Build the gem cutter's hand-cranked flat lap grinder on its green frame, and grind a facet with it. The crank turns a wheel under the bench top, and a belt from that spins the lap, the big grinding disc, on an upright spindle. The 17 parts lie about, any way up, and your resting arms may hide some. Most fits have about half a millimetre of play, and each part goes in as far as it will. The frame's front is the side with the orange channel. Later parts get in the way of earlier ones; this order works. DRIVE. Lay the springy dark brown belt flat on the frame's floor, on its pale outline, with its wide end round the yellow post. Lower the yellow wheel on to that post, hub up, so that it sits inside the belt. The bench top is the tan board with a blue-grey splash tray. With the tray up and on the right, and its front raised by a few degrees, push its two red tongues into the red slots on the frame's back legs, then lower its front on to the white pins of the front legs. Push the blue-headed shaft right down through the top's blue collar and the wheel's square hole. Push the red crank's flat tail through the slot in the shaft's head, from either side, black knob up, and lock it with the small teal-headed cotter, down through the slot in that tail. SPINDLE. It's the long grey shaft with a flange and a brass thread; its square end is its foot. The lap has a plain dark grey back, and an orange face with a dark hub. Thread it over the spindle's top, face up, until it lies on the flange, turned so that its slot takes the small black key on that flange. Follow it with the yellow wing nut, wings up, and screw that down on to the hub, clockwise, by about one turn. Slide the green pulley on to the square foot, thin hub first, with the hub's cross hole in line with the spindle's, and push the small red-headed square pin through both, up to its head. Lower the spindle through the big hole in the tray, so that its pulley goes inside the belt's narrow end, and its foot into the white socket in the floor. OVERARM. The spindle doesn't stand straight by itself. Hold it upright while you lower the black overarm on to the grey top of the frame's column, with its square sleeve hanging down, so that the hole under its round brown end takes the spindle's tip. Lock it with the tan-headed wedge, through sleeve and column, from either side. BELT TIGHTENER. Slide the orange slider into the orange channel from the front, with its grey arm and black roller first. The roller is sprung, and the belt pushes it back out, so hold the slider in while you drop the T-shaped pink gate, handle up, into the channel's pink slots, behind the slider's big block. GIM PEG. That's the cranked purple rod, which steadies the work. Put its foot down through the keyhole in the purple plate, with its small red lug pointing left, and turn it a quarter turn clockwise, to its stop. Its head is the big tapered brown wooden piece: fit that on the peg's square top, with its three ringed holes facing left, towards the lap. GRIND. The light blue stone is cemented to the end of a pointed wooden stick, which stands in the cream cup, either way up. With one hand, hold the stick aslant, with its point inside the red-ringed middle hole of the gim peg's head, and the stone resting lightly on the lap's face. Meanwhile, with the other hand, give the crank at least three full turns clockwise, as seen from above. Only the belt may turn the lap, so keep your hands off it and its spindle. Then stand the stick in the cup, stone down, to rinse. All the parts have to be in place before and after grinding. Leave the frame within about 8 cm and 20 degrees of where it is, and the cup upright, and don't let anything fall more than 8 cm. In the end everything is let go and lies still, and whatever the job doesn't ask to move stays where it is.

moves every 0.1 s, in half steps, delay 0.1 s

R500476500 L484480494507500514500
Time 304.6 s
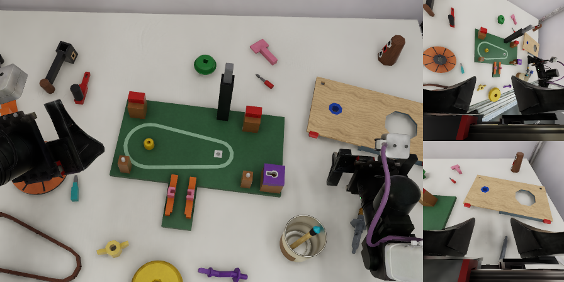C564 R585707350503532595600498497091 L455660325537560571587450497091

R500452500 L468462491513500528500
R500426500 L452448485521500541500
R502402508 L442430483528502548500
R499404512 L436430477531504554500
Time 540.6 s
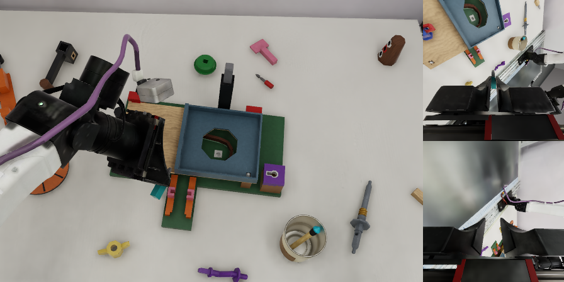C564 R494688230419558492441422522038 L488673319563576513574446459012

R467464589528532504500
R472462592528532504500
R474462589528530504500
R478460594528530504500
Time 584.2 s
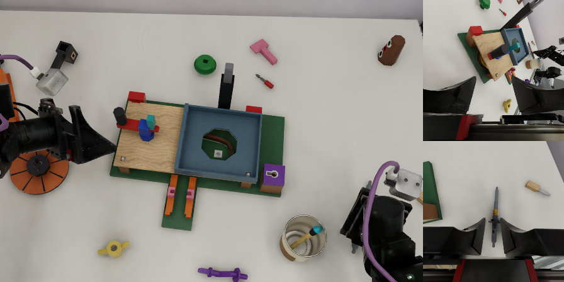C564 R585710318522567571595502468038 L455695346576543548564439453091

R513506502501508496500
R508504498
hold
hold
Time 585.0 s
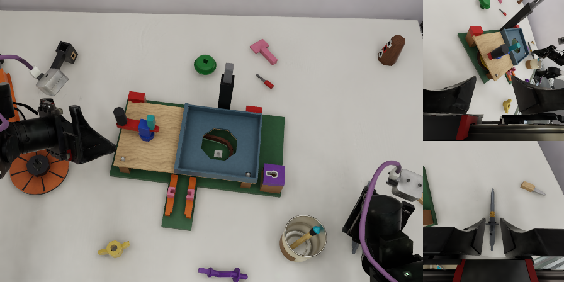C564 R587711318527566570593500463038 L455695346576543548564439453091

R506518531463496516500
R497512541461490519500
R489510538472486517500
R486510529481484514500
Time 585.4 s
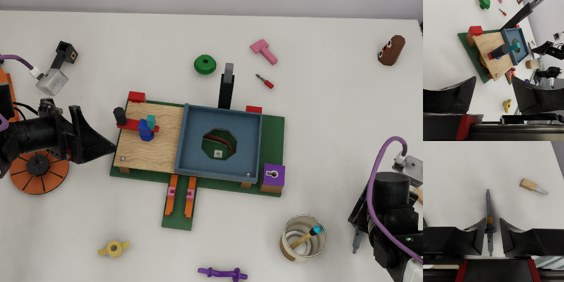C564 R591715322526579556591499459036 L455695346576543548564439453091

R486512522486486510500
R486506517493486507500
R489498524498488506500
R491494528502490504500
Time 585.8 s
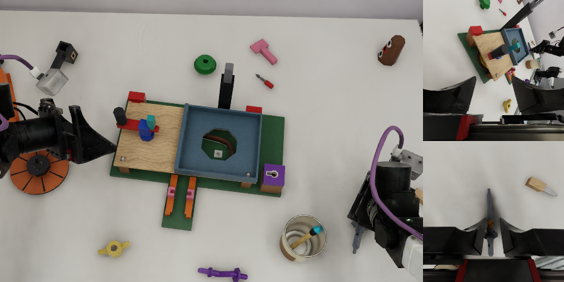C564 R591718322522583551592499461036 L455695346576543548564439453091

R492498531502492504500
R493500532502492504500
R493500529502492504500
R493500522501492503500
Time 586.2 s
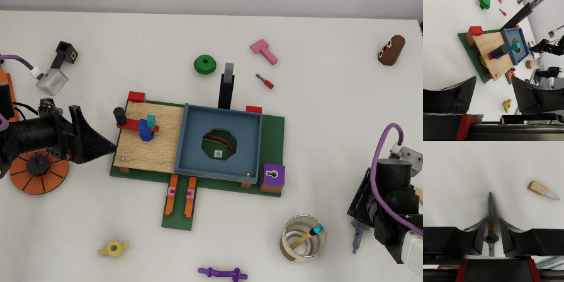C564 R591719325522583552592500461036 L455695346576543548564439453091

R491500513498490503500
R490502508498492503500
R490502508495492504500
R489502505495492504500
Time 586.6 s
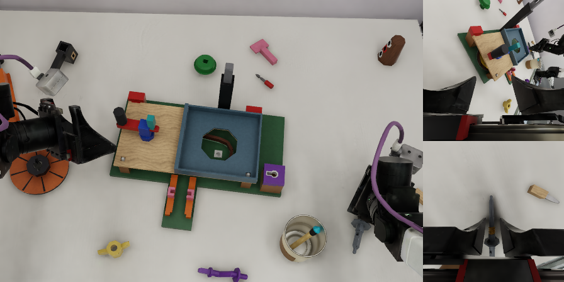C564 R591719326522582553592500461036 L455695346576543548564439453091

R489502505495492504500
R491502503498492503500
R492502502498494503500
R494500498
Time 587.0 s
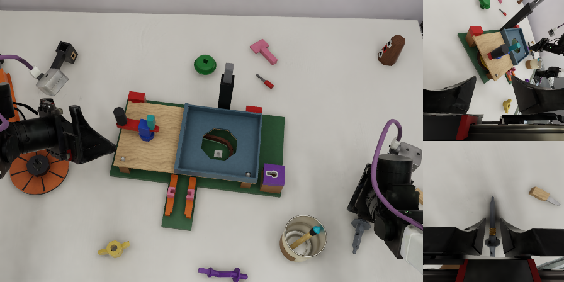C564 R591719327521582553593500463036 L455695346576543548564439453091

R496500499
R496500499
hold
hold
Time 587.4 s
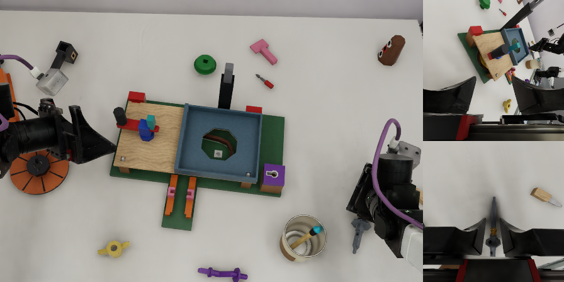C564 R590719327519583553594501465036 L455695346576543548564439453091

hold
hold
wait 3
R501502498498502499464
R501502498498502499464
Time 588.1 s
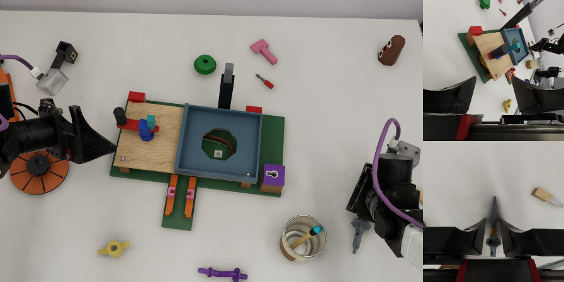C564 R590719327519583553594501465030 L455695346576543548564439453091

R501500498500502500476
R501502498500502500489
R501502498500502500489
R499502497500500500489
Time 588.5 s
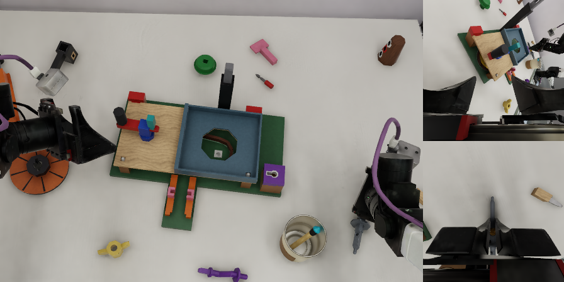C564 R590719327519583553594501465012 L455695346576544548564439453091

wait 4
R501492498 L508476517502502504500
R501482498 L515452532505502511500
R501474498 L521428548509502516500
R501472498 L519436544510502514500
R501456503 L523454549509500518500
R501440510 L524472554507500522500
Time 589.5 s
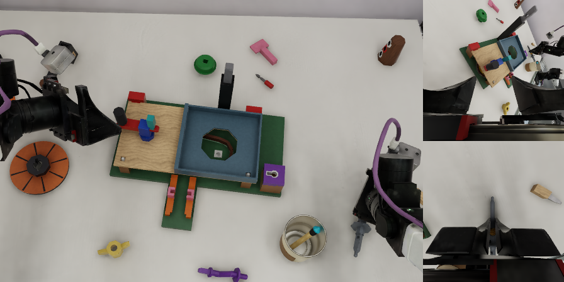C564 R590718325519585549593500465012 L458685353575545549566446448091

R501424517508500498490 L534472571511500527500
R501430520510500499490 L527482564511500524500
R501448517510500499490 L528508567509498523500
R502468511508500498490 L529524568509496526500
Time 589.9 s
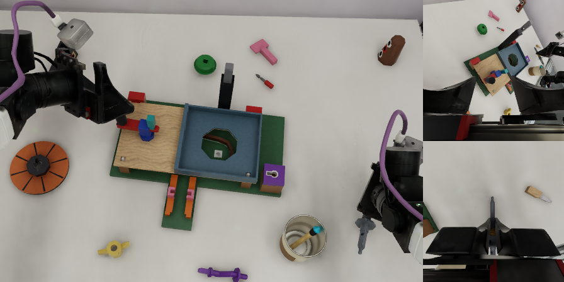C564 R590712325519585550593500464012 L464679361572547551569455444091

R502476511507500497490 L538526583514498526500
R502474516508500498490 L534520571513498523500
R504474519511500498490 L533520573517498521500
R503472521511500498490 L534524578520496521500
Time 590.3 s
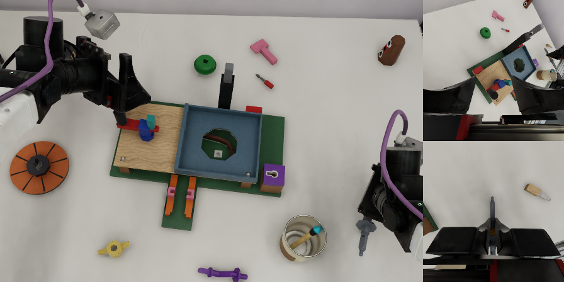C564 R590712324519586548593500464012 L471683369567553552573464442091

R503472521511500498490 L544528589524496521500
R504476519511500498490 L539524579522498517500
R504486512508500498490 L541528575522498517500
R504496505 L542526578525496517500
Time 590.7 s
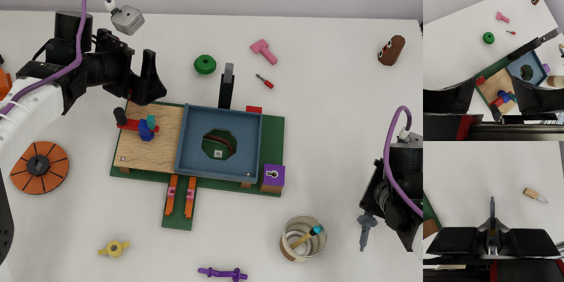C564 R590709326519584551593501464012 L477688376563555554575472441091

R502500504 L552528588529496517500
L545526573527498513500
L547534570526498512486
L544536570526496512486
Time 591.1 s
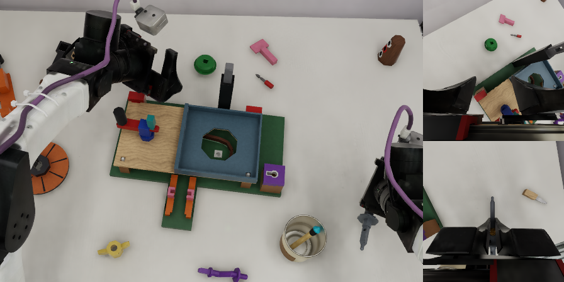C564 R590708327519583552593502464012 L484694383560556558577480439089

R501504498 L552536578528496512490
R499506497 L547530567527496511500
R501506496 L544528556523496508500
R501506496 L535520552522496507500
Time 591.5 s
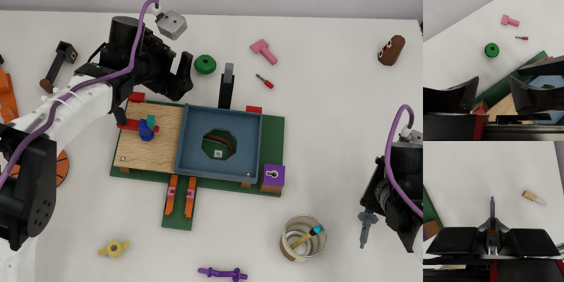C564 R590708328519582553593502464012 L491703389557555561578488438077

R501506496 L531512554523496506500
R499506494 L526512551521496504500
R499506494 L524512543518496505500
R499506494 L522510539517498504500
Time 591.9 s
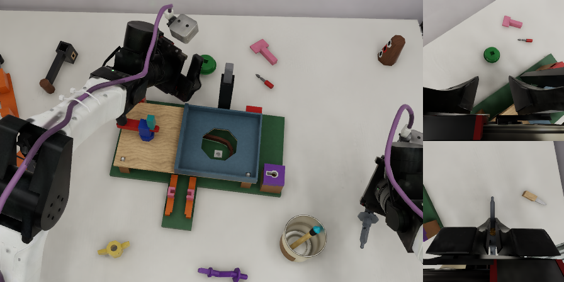C564 R590708328519582553593502464012 L495706393555554564579493439077

R501506496 L521506538517498504500
R501506496 L520504535515498503500
R501504496 L518506534515498503500
R499502497 L519506532515498503500
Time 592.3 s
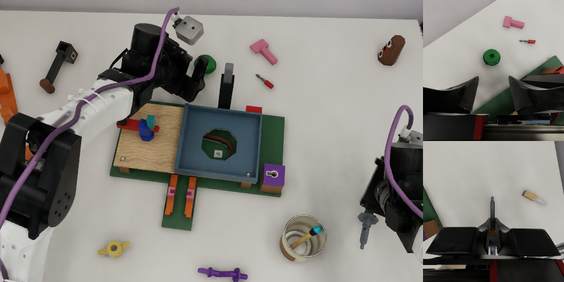C564 R590708327519583553593501464012 L496708394554553565579495439077

L516506530513498502500
L513502528513500502500
L511496527513500502500
L509494526513500502500
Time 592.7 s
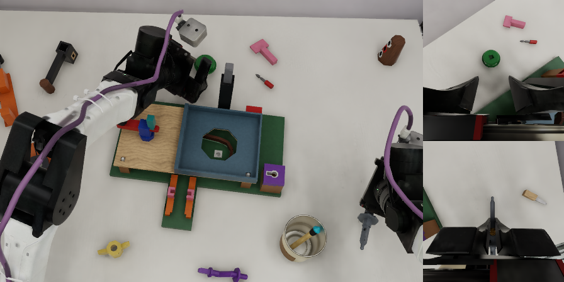C564 R590708327519583553593501464012 L498709395554552566579496439077

L509494526512498501500
L508496524511498502500
L507496519509498501500
L505498511506500502500
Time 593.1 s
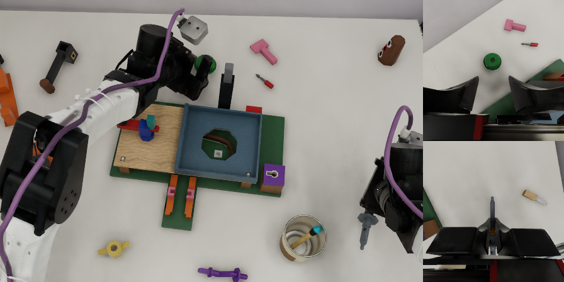C564 R590708327519583553593501464012 L499709398553550568579498439077

L502498504
hold
hold
hold
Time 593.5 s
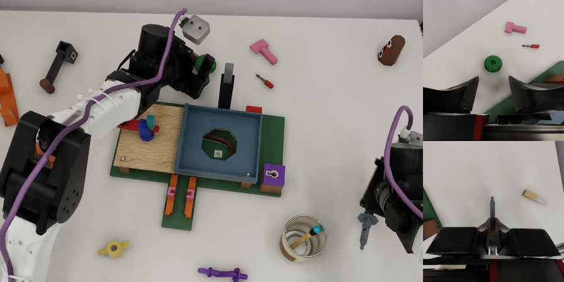C564 R590708327519583553593501464012 L499709398553549569579500439077

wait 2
L512508511498494499500
L522514522498488499500
L527516525498486499500
L524524518496488499500
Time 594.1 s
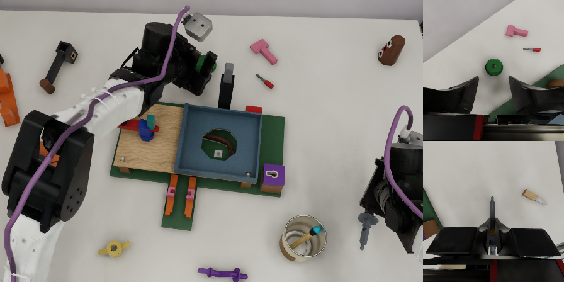C564 R590708327519583553593501464012 L502709402552547571580502441077

L516522513494490498500
L506518513494492498500
L499514509492492497500
L499516504491494499500
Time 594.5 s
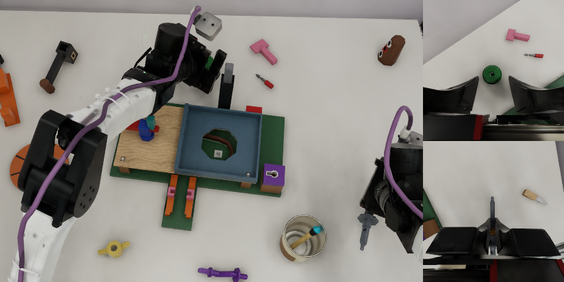C564 R590709327519583552593501464012 L505711405550546573582503442077

L501518503491494499500
L502522504490496501500
L503524502488496499500
L504524498488496499500
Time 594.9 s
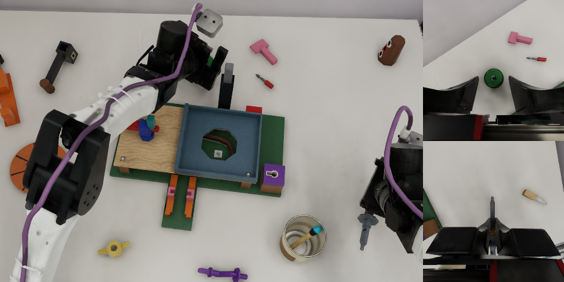C564 R590709327519583552593501464012 L506711407549546574582503443077

L500520493488496499500
L498518489488498499500
L498512489491498499500
L498512489491498499500
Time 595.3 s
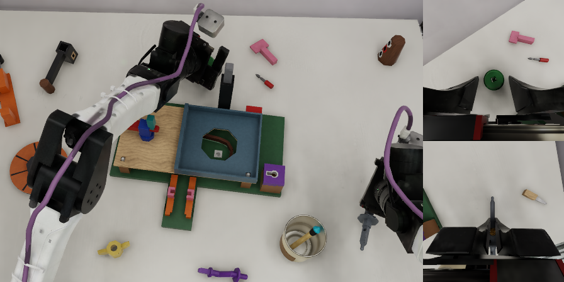C564 R590709327519583552593501464012 L506712408549547574582503443077

L498512489491498499500
L499512490491498499500
L498510492493498500500
L499506494
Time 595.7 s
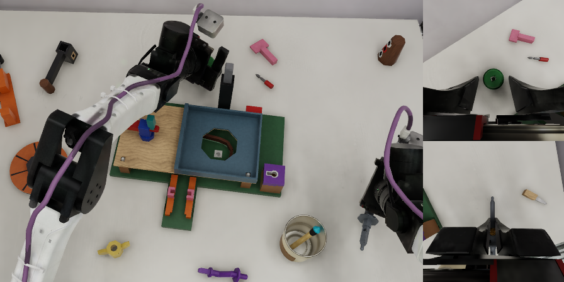C564 R590709327519583552593501464012 L506714407549549573583501444077

hold
hold
hold
hold
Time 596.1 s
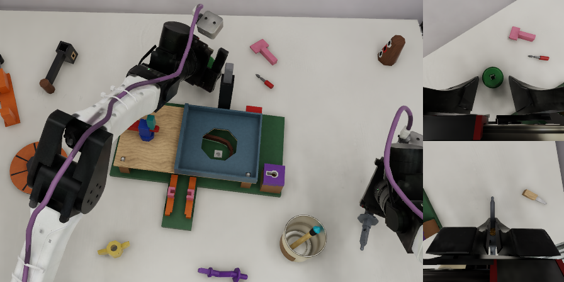C564 R590709327519583552593501464012 L506714406548550572583500444077

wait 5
L499498502501500498460
L499498502501500498460
L499498502501500498460
L502498501501500498460
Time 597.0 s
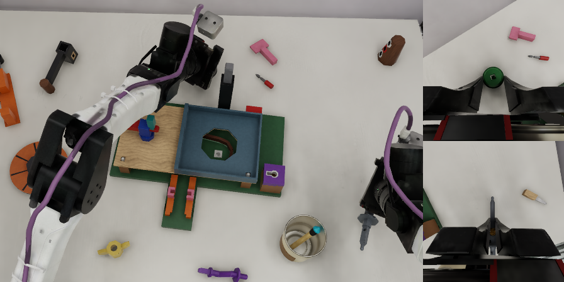C564 R590709327519583552593501464012 L506714406548550572583500445052

L500498500501500498460
L500498500501500498460
hold
hold
hold
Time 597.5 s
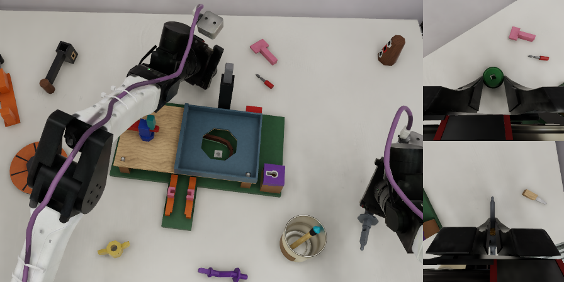C564 R590709327519583552593501464012 L506714406548550572583500445052

hold
hold
hold
hold
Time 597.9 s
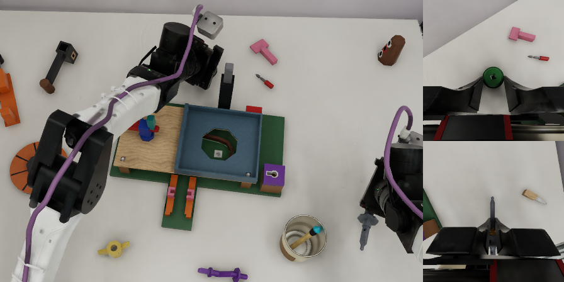C564 R590709327519583552593501464012 L506714406548549573583500445052

hold
R483472532513500509490 L491466496502504501490
R469442564527502518490 L481434492505506503490
R455416593540504527490 L461398472514516507490
R447402611548506532490 L447362453522526510490
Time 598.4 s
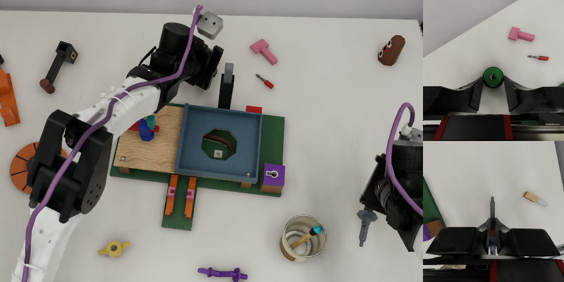C564 R588703332516580558593507464012 L505714404549550571582500443052

R457430587537504527490 L451366465523524508490
R454430583538504530490 L451344469536528507490
R451420585541504532490 L451352458544532510490
R439398599549502538490 L450380428545538516490
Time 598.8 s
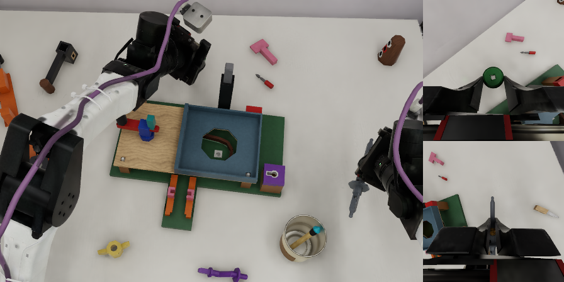C564 R583695342509572569591523465012 L496697398555545571576508436052

R434378610556500542490 L453374423549540516490
R432370606557498545490 L462360431559540516490
R432366599555496547490 L467360435563540513490
R434370584552494544490 L475380437560536514490
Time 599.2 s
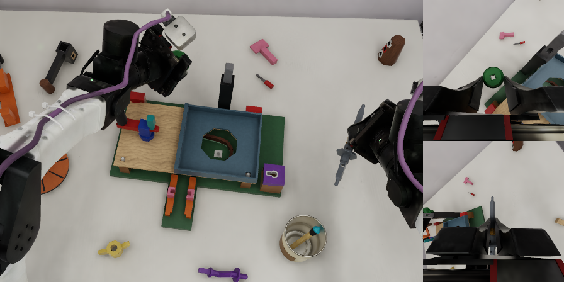C564 R575683354499558581586542470012 L489686387562538569566523428052

R438374574547492541490 L480400443556532513490
R443384563543492536490 L484418451550528512490
R445384557542492535490 L487428451547524512490
R447384551540490537490 L486430450545524511490
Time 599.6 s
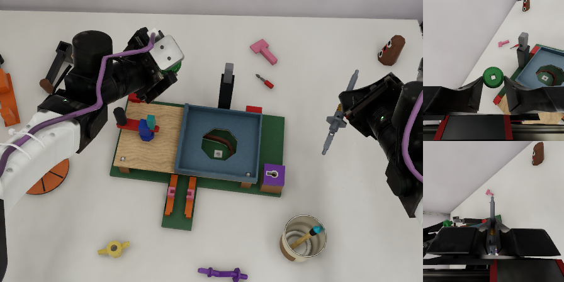C564 R567668364489541591577561482012 L485674377571525566553543427052

R448384545540490537490 L487430451545522511490
R448378542540488537490 L487428451547522512490
R446374538542486535490 L489430452548520511490
R446376534540484534490 L492440451545518511490
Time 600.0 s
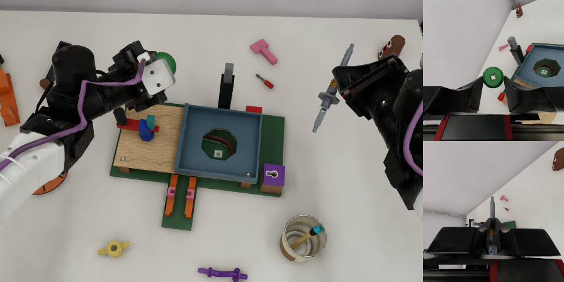C564 R561656369481526595568573493012 L483667370576517563544557431052

R446374527542484535490 L492442451545518511490
R448372520542482535490 L493444450547518512490
R448374516540482534490 L493446452545516511490
R449370512540480534490 L494446451547516512490
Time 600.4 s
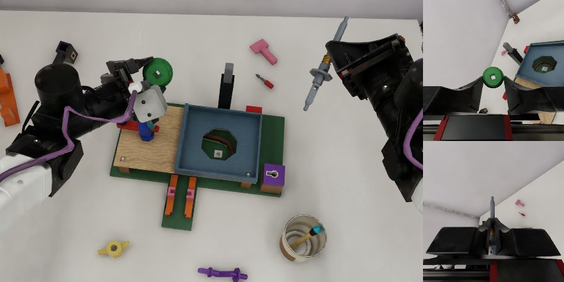C564 R556645372474513596560580505012 L482663364579511560537569438052

R448366506540478534490 L496448452547516512490
R451372501538478533490 L497452455544514513490
R450372496538476533490 L501454452545514511490
R452372489538476533490 L502454451545514511490
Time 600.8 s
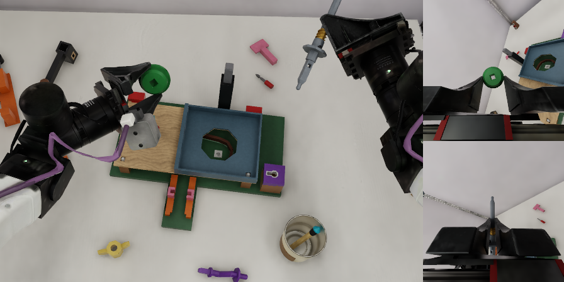C564 R549629374466495594547586522012 L482656356583503555530582451052

R454378486537476532490 L503460452544514510490
R454376479537474532490 L506458451545514511490
R454374472538472533490 L507458450545514511490
R458382469535474531490 L507462454544512510490
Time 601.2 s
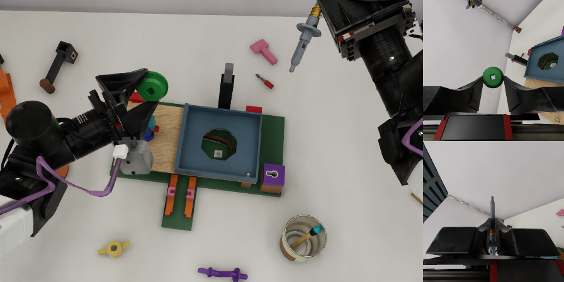C564 R544616373459479589533587536012 L481651350586496550524591466052

R458382462536470529490 L509462451544512510490
R460382456538470530490 L512462450547512509490
R464392457534470528490 L512466453542512509490
R462394448534468528490 L513464451545512508490
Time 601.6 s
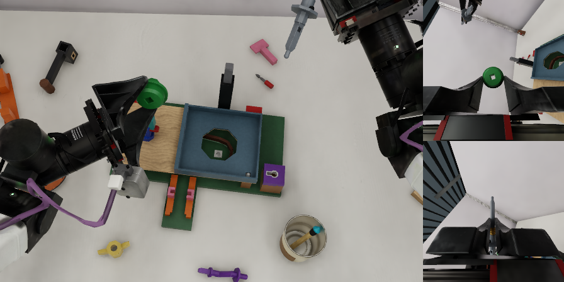C564 R539605370453466581521585548012 L482647345589491545520596480052

R462394441535466526490 L513462451545510508490
R467404442532470524490 L514466454540510508490
R467432427529474522490 L516462451546510507490
R466462417524478518490 L518458447552510506490
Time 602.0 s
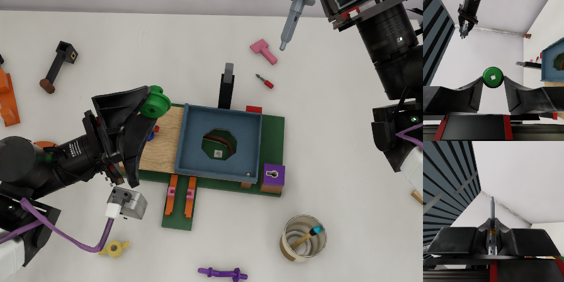C564 R533592364448450569504580560012 L484641337592484537517599500052

R475480433518484512490 L524454442556510506490
R488488449513488509490 L528448440560510504490
R503478463512494508490 L533438440562510501490
R506478470510496507490 L537434445563510499490
